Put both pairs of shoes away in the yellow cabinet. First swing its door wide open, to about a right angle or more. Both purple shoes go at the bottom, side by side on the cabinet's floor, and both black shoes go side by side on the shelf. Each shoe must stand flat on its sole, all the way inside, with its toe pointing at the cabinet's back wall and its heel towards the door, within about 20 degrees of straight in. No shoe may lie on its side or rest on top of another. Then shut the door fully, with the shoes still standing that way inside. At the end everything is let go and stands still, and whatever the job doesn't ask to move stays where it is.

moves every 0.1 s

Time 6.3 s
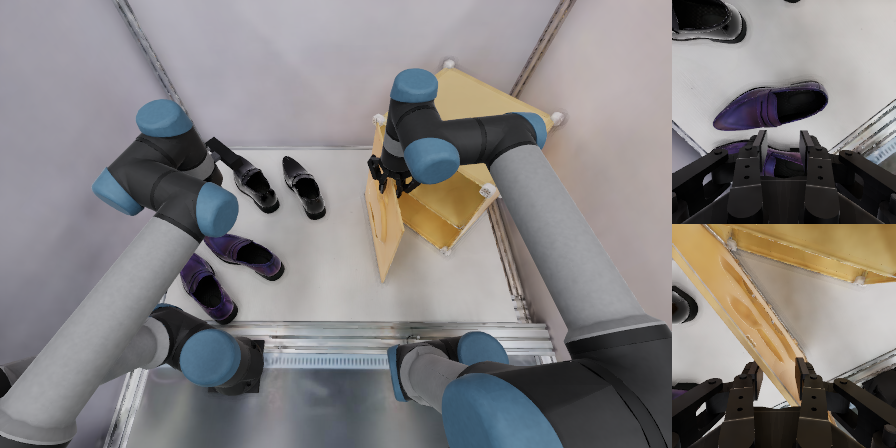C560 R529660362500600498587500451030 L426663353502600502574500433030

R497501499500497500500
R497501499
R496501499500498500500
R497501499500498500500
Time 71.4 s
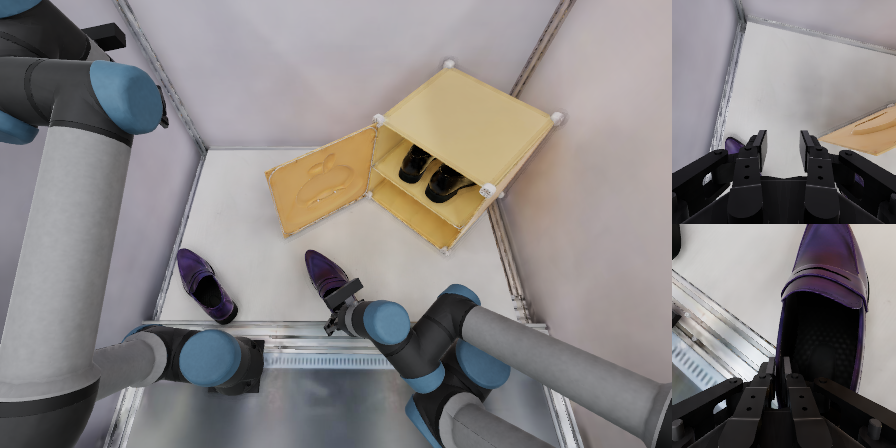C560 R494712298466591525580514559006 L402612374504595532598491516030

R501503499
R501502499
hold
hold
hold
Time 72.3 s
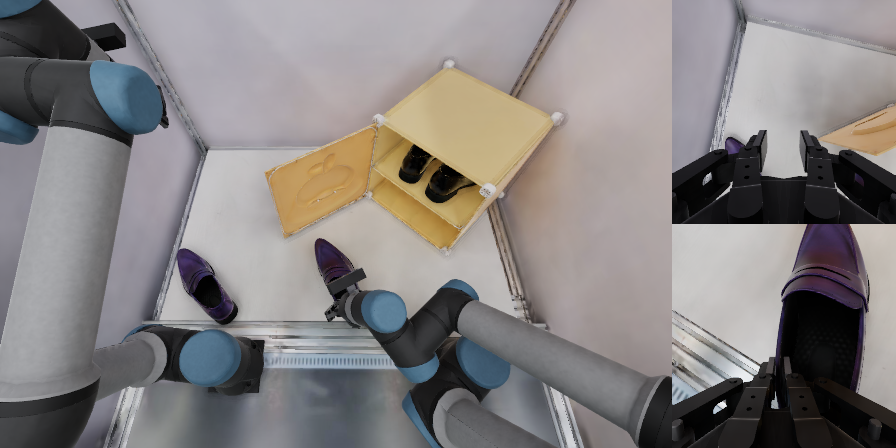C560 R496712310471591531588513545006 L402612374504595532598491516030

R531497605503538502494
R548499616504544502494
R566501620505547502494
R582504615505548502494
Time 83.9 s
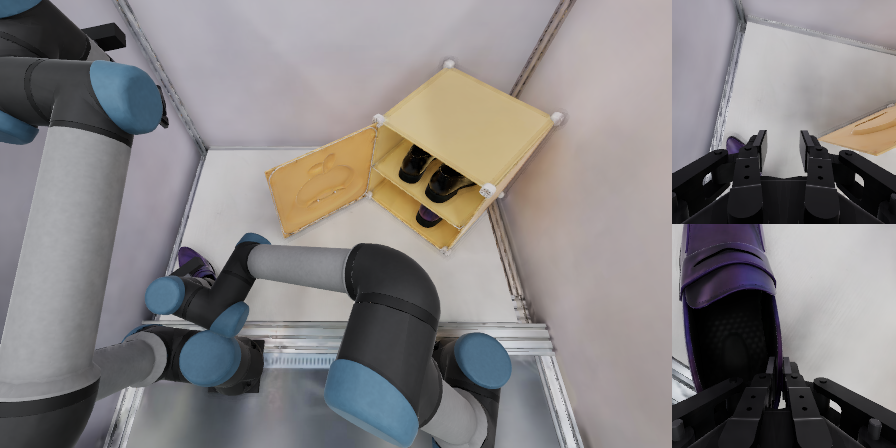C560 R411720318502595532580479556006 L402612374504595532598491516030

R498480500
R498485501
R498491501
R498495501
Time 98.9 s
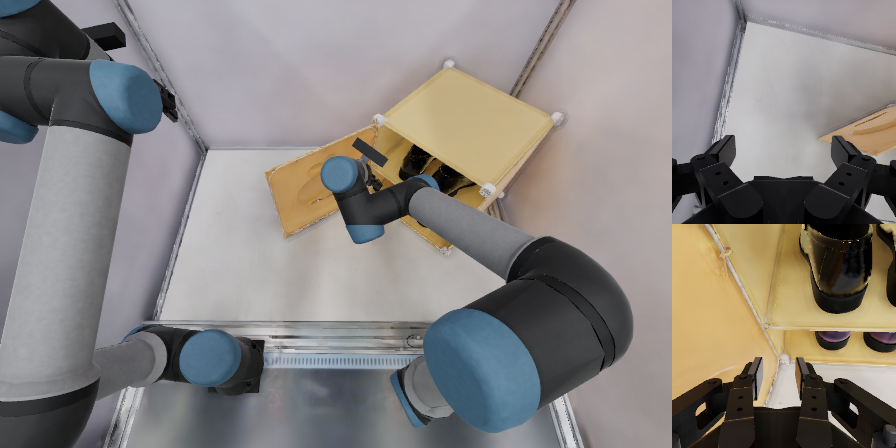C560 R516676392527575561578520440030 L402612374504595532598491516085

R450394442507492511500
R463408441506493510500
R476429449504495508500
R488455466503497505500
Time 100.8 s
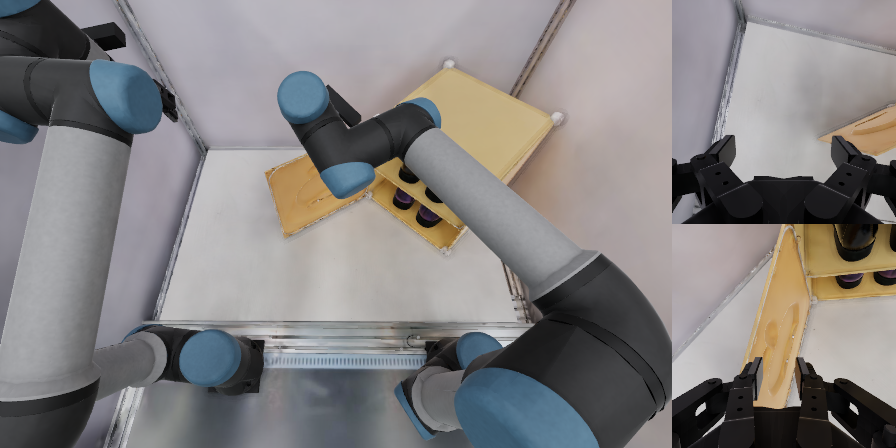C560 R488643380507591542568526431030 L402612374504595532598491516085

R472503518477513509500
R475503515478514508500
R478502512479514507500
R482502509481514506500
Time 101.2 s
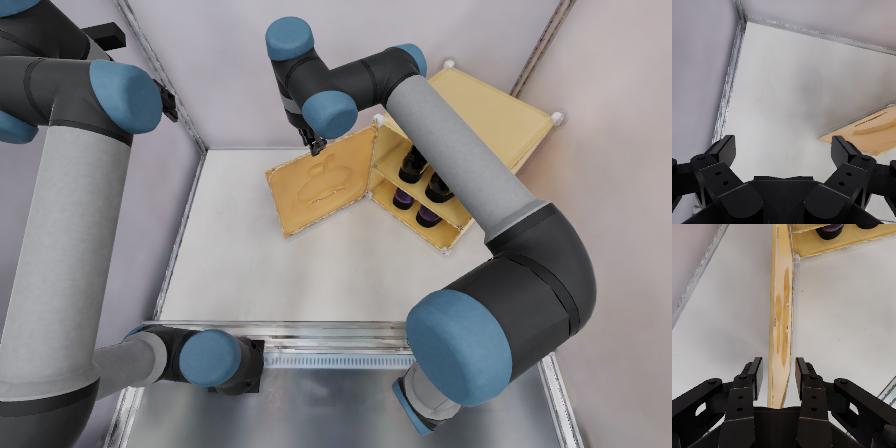C560 R479643385502599514552511415030 L402612374504595532598491516085

R485501507483512505500
R489501505487510503500
R494502503492506501500
R498502502496502500500
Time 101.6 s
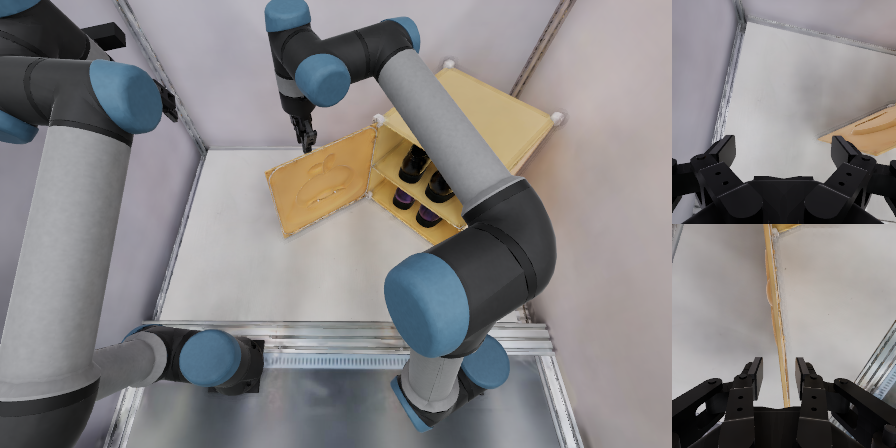C560 R476643387499600500542500409030 L402612374504595532598491516085

R500502501
R500502501
R500502501
R500502501
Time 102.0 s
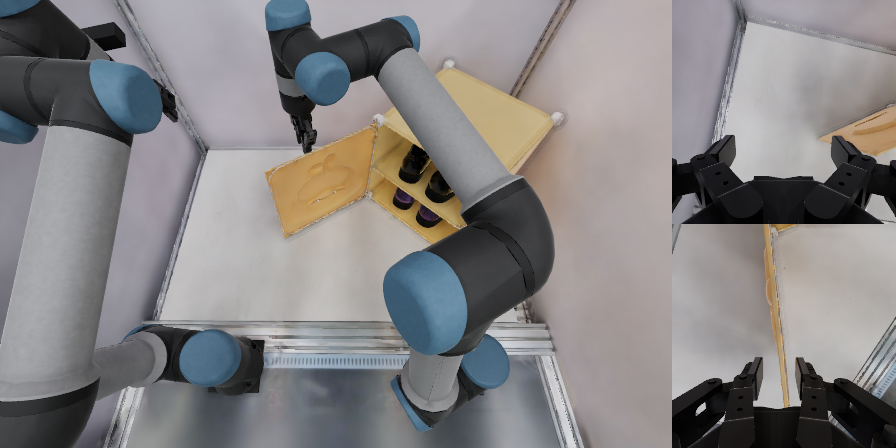C560 R476643387499600499543499409030 L402612374504595532598491516085

hold
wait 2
R499505500500498500500
R499515501500491500500
R498528501500481500500
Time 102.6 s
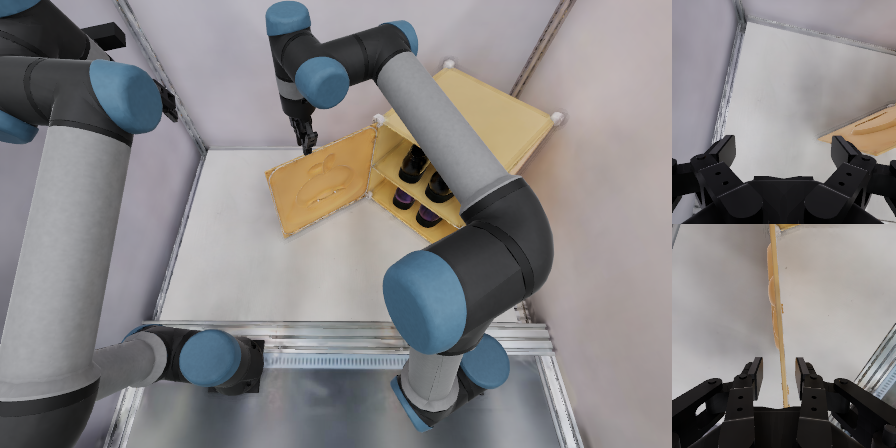C560 R475646387499600499549499413030 L402612374504595532598491516085

R498538499500474500500
R498540498500472500500
R499535496500475500500
R500523497501483501500
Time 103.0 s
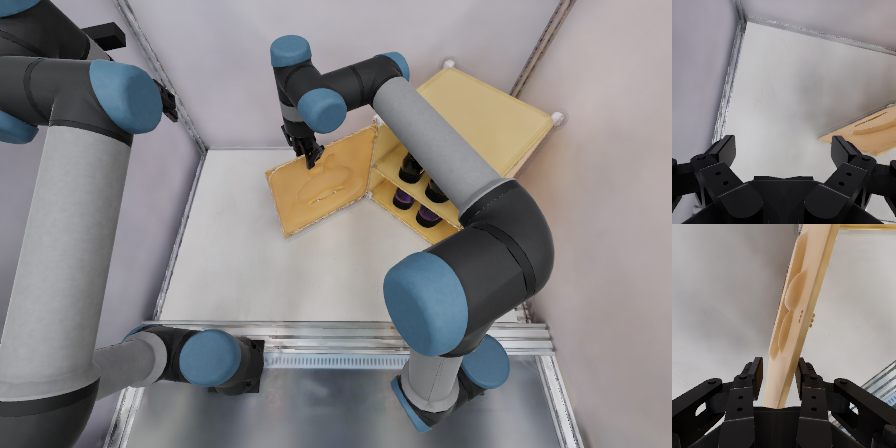C560 R475660387500600498574499432030 L402612374504595532598491516085

R500511497501492501500
hold
R500498499
R500498499
R500498499
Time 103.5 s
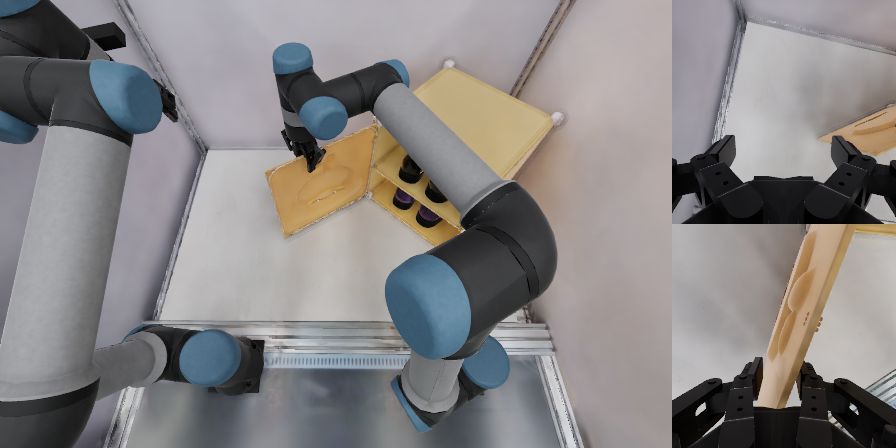C560 R475662387499600499577500436030 L402612374504595532598491516085

hold
R503499500
R510498501500498499500
R520497502500495499500
R531496503500492500500
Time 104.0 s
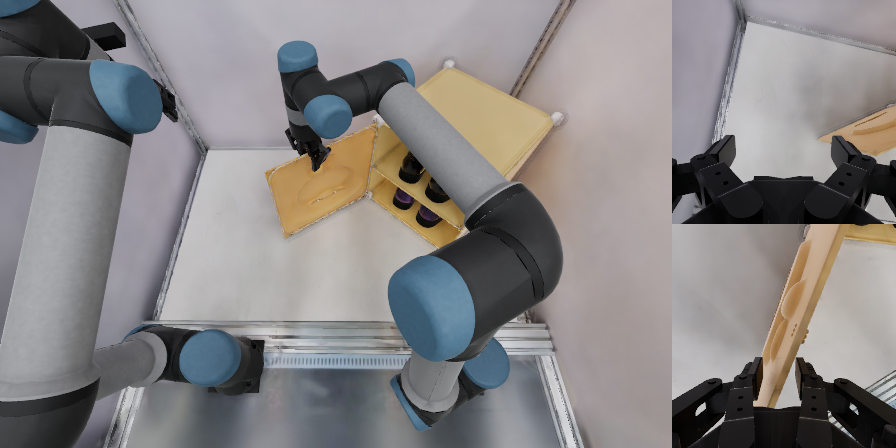C560 R479661387500600499579499439030 L402612374504595532598491516085

R541495504500490500500
R549495503500488500500
R555495501500486500500
R559495498500485500500
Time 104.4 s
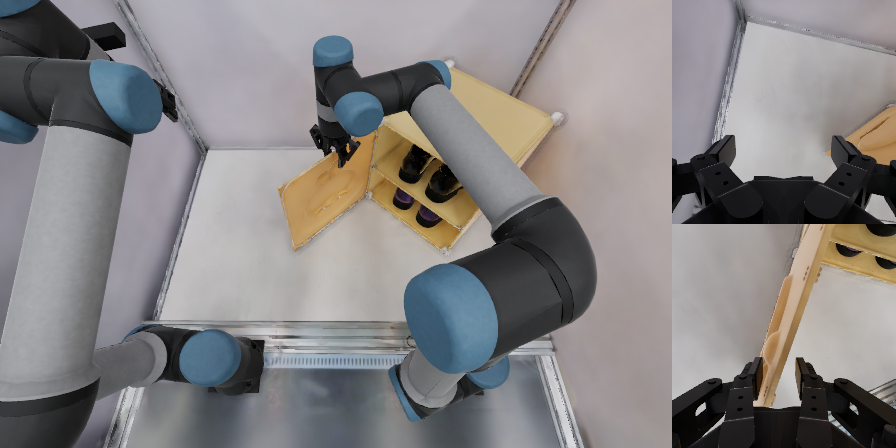C560 R497659388500600499588500452030 L402612374504595532598491516085

R562495496500484500500
R564497493500483500500
R565499489500482500500
R563500485500482500500
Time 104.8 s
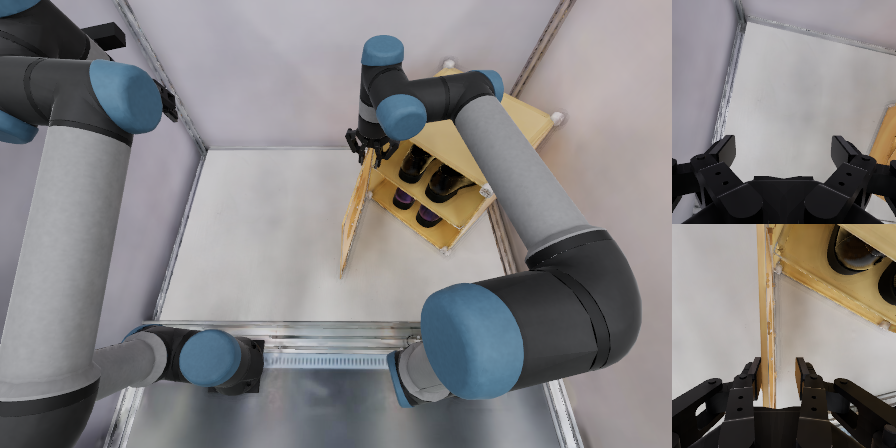C560 R517658385500600499595500470030 L402612374504595532598491516085

R560502482500482500500
R557503480500482500500
R553505479500482500500
R547505478500484500500
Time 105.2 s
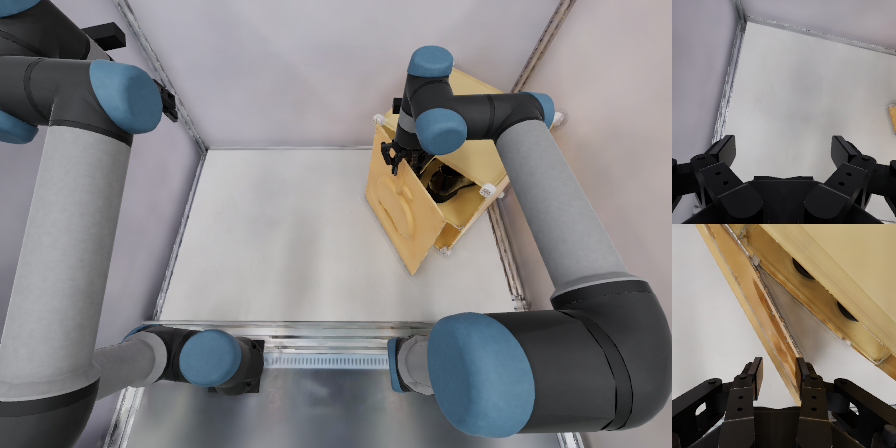C560 R541660377500600499600500495030 L402612374504595532598491516085

R541506479500485500500
R536506480500487500500
R530506482500488500500
R524506485500491500500
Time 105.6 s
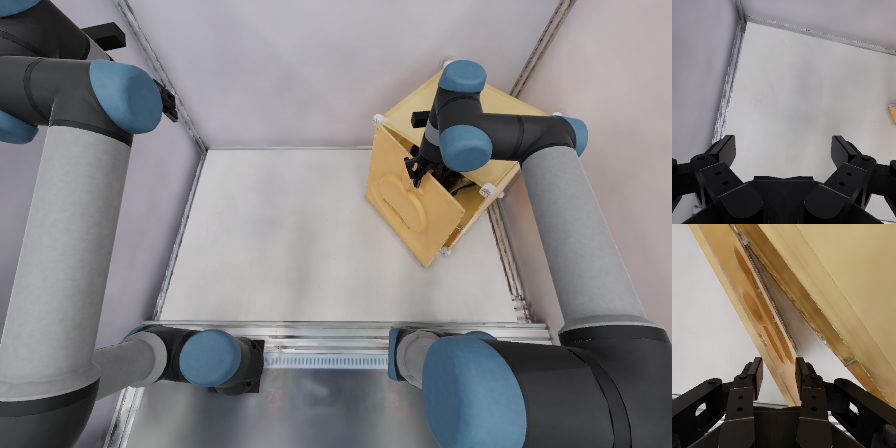C560 R553662369500600499599500512030 L402612374504595532598491516085

R517505488500493500500
R511503493500496500500
R505501497
hold
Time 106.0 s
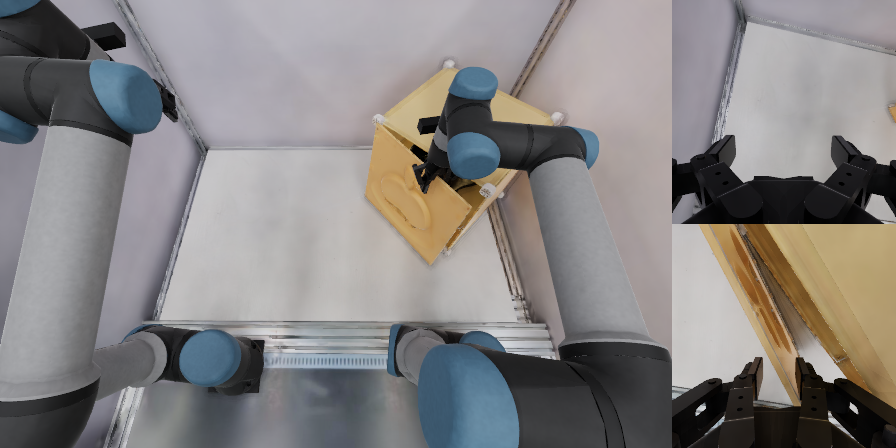C560 R557663367500600499599500517030 L402612374504595532598491516085

hold
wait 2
R500495500
R500489500
R500484500
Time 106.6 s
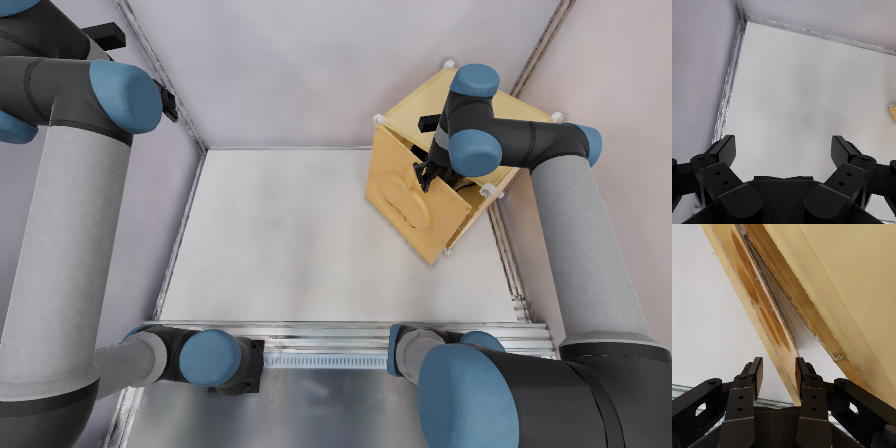C560 R557660367500600498599500517030 L402612374504595532598491516085

R500487500
R500486501
R500485501
R500485501
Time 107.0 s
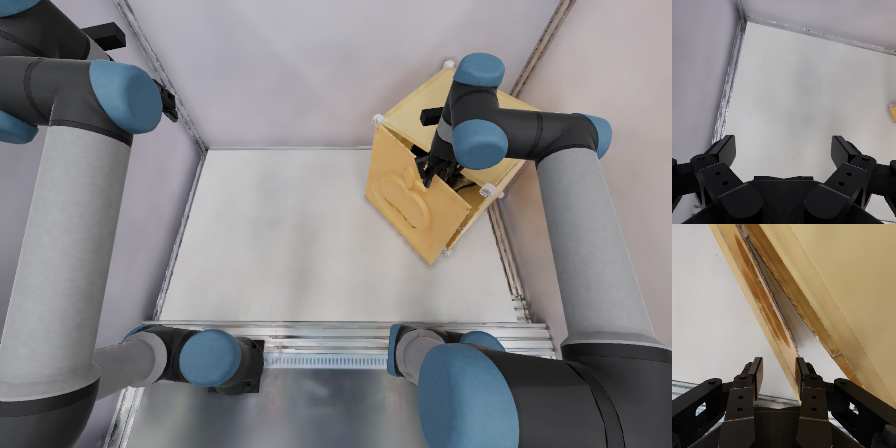C560 R557656367500600498599500517030 L402612374504595532598491516085

R500485501
R500484501
R500485501
R500485501500500499540
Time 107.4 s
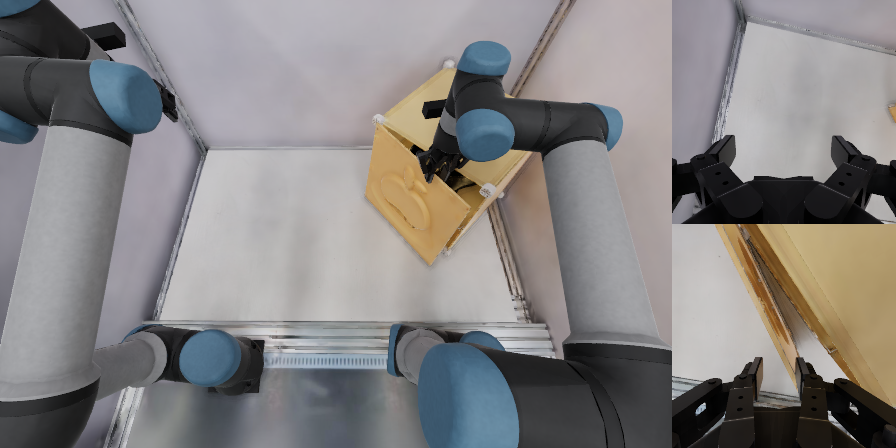C560 R557651367500600498599500517030 L402612374504595532598491516085

R500484501500500499540
R500482501500500499540
R500483501500500500539
R500483501500500500525
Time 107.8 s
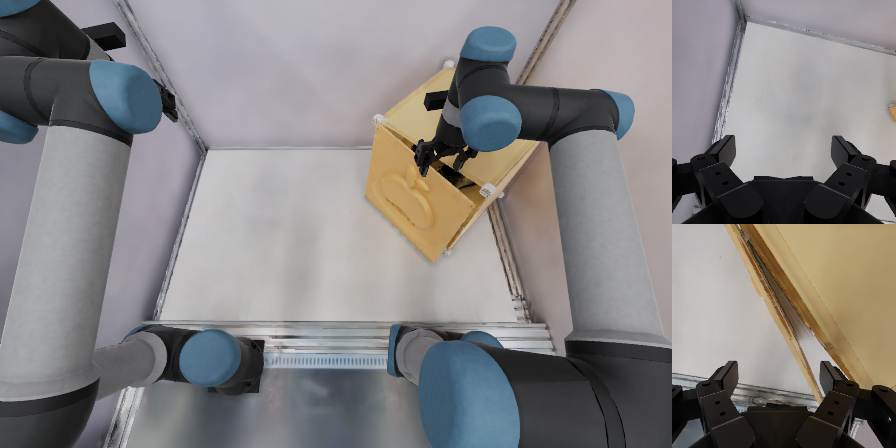C560 R557645367501600498599499517078 L402612374504595532598491516085

R500488501501500500512
R500494501
R500499502
R500499501
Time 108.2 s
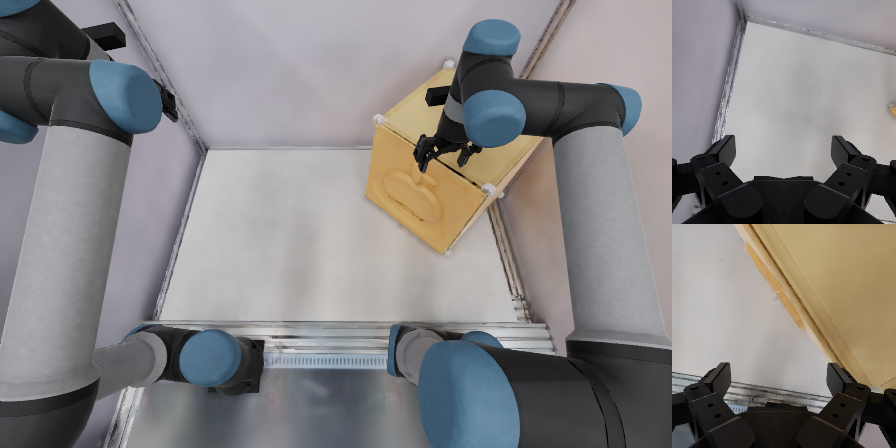C560 R557643367501600499599499517085 L402612374504595532598491516085

hold
hold
hold
hold
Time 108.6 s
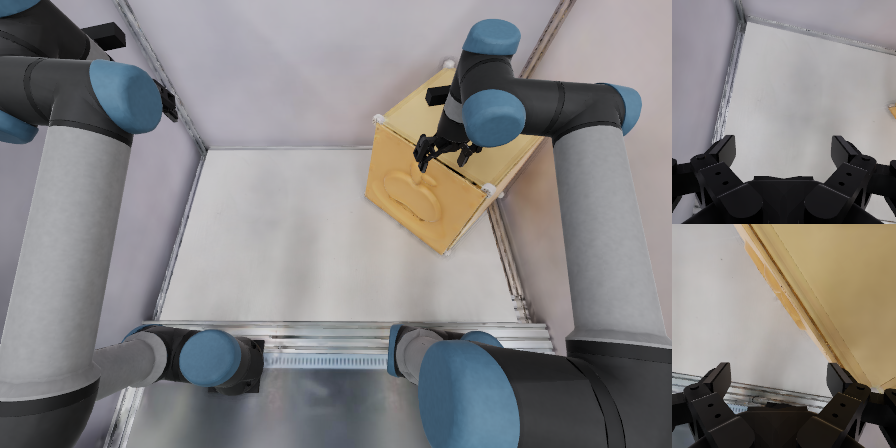C560 R557643367501600499599499517085 L402612374504595532598491516085

hold
hold
hold
hold
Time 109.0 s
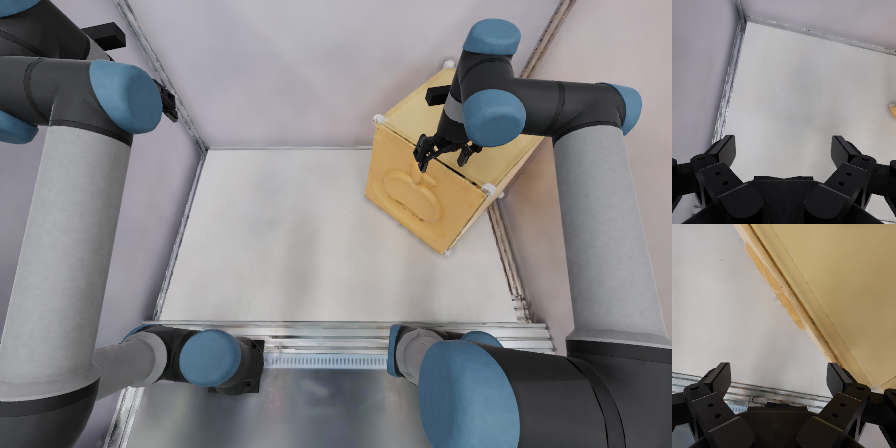C560 R557643367501600499599499517085 L402612374504595532598491516085

hold
hold
hold
hold
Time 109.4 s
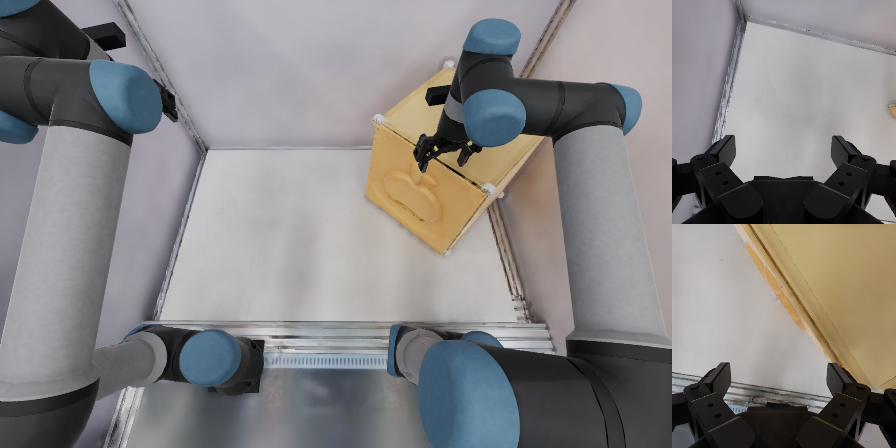C560 R557643367501600499599499517085 L402612374504595532598491516085

done
